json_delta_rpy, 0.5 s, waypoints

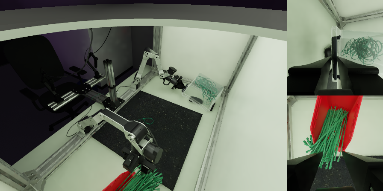R 467 -362 147, 5 -19 -98, -100 2 -6, 54. L 413 460 74, 93 4 -37, 37 -5 93, 16. Camera 632 -569 820, -41 65 -64, 85 53 0

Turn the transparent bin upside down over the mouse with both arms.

{"right": {"position": {"x": -38.7, "y": -47.6, "z": 7.9}, "rotation": {"roll": -9.5, "pitch": 3.0, "yaw": -9.8}, "grip": 0.63}, "left": {"position": {"x": -12.3, "y": 1.4, "z": -37.2}, "rotation": {"roll": 0.8, "pitch": 9.2, "yaw": -0.1}, "grip": 0.00}}
